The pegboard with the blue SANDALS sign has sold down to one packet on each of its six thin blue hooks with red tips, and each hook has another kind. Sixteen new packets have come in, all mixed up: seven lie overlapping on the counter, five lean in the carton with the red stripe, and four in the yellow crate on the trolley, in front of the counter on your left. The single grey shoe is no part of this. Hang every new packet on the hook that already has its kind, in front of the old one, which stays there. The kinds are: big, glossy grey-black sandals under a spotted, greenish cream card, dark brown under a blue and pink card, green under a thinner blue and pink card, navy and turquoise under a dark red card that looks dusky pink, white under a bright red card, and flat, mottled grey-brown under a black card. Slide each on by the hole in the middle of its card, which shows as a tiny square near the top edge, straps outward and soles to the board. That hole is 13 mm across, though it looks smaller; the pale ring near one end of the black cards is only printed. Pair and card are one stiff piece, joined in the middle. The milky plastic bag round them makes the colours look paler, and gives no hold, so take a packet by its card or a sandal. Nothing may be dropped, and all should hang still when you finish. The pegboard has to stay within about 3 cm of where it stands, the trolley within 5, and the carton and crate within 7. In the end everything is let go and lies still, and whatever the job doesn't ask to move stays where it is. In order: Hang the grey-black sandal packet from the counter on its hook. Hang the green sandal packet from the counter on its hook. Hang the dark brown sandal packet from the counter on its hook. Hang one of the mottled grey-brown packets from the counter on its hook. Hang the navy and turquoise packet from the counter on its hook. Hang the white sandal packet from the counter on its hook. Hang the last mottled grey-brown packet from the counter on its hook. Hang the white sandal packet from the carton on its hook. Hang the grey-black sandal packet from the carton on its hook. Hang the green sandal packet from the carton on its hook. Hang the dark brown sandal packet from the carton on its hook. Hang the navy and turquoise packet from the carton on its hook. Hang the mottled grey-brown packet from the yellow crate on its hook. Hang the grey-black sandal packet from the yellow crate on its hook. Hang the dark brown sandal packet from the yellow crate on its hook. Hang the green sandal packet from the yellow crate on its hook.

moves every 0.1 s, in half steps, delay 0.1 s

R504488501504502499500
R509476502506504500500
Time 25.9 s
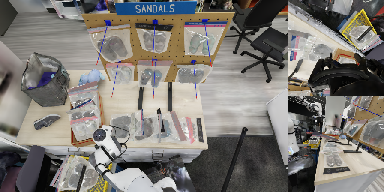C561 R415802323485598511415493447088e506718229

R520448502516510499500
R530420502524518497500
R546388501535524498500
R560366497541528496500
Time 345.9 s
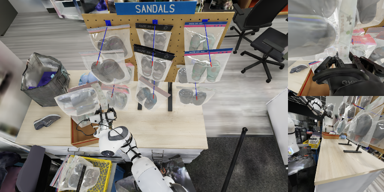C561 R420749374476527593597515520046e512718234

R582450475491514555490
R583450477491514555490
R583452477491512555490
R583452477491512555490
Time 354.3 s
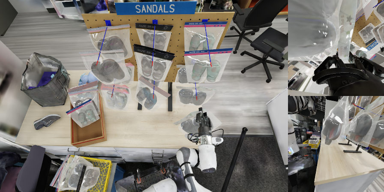C561 R576746361508501600435424506046e548753196

R555546515495508560490
R555548515496508562490
R555548517496510562490
R553548517495510560490
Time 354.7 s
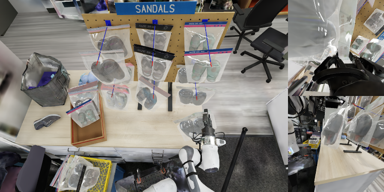C561 R585754361513506599458410511046e548753197

R547544517496510556490
R537534518497508545490
R532522522498506540490
R528512525497506539490
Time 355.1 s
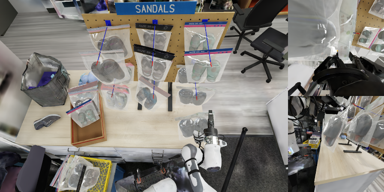C561 R591760362517511598480403514046e549751199

R522506525499504532490
R519494528498502528490
R514484531499502523490
R509480531499500519490
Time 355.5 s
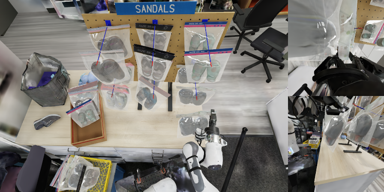C561 R595761364519513597491402515046e549749202

R504476528500498515490
R499480523500498513490
R497486518500498513490
R498490513500498513490
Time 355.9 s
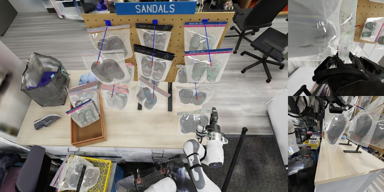C561 R596759366519514597493401515046e549747204

R495494512500498513490
R495494510500498513490
R497494509501498510490
R498494507500498506490
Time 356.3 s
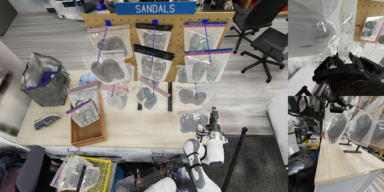C561 R596758367518515597496401515046e549746205

R499498504
hold
hold
hold
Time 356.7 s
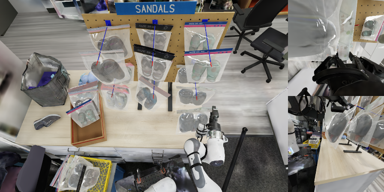C561 R596758368517515597498401516046e549746205

hold
R499496502
R499490504
R498476515
R499464523
R501454531
R503452537
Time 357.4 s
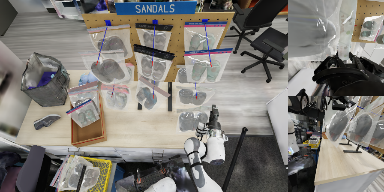C561 R595754369517515598498401515046e549745206

R505458538
R505468538
R505480530
R507490523
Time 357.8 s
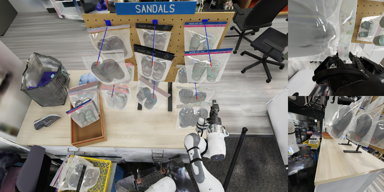C561 R595748375517514598498401515046e549742211

R508496512
R508500506
R509502502
R509504502
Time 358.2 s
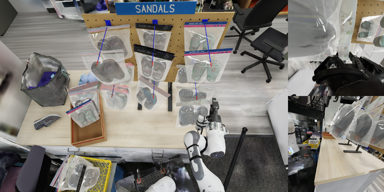C561 R595747377517515597497401515046e549740213

R506504500
R506504500
R506504500
R504504501
R504502501
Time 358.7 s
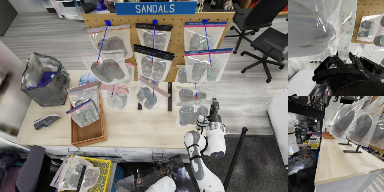C561 R595747377517515597498401515046e549740213

R502502501
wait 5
R501500502
hold
R502498506
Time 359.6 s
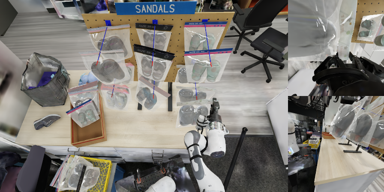C561 R596747377517515597498401516046e549740214

R500498508
R501496510
R502496512
R502496512
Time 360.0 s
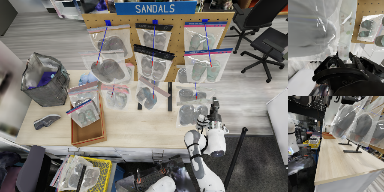C561 R595747378517515597498401516046e549740215

R503498511
R503498510
R503498510
R503498510
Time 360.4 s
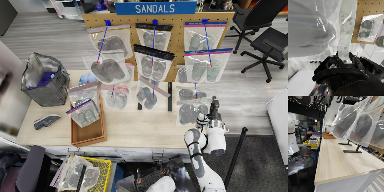C561 R596747380517515597498401516046e550740216

R503498510
R503500511
R503500511
R503500510
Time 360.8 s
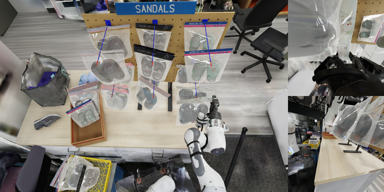C561 R596747381517516597498401516046e550739218

R502500508
R503498503
R504498501
R504496499
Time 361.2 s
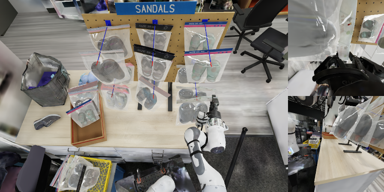C561 R596748382516516597498401516046e551739219

R504496499
hold
hold
hold
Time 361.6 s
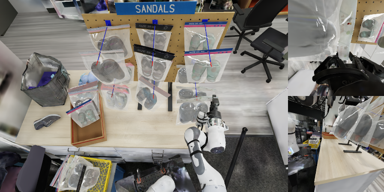C561 R596747382517515597498401516046e551739219

hold
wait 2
R499502502
R500504506
R498506513
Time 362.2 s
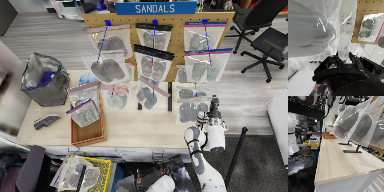C561 R596747382517515597498401516046e551739219

R500508521
R502506533
R504504541
R505500551
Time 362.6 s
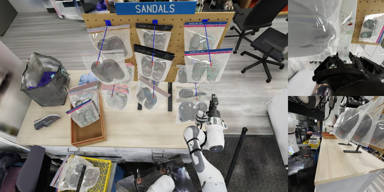C561 R596749385517515597498401515046e552739222

R506498555
R509496558
R508494560
R507494544
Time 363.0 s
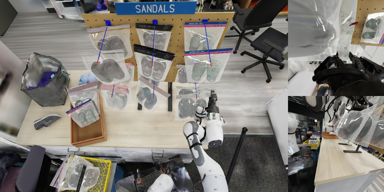C561 R596750393517515597499401515046e554738229

R506492542
R507494538
R507494536
R506496527
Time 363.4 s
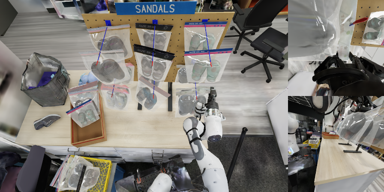C561 R596749399517515597498401515046e555738235

R507496523
R506496521
R506496521
R504496522
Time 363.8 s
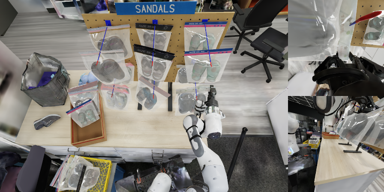C561 R597749402517515597498401515046e556738239

R504498522
R504498520
R505498515499500498521
R505498509499500498521
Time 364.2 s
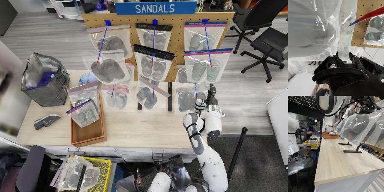C561 R597749405517515597498401515046e556738241

R506498505499500498521
R504500501499500498514
R504506501498500499506
R504508499
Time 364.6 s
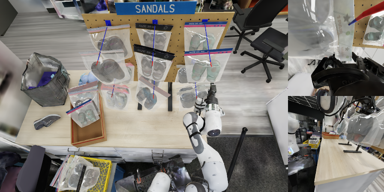C561 R597748406517514598498401514067e556738242

R502508499
R502506499
R500506500
R498504501
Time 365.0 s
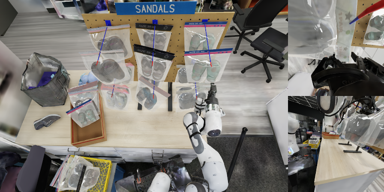C561 R598749406517514597498401515067e556738242

R498504501
hold
hold
hold
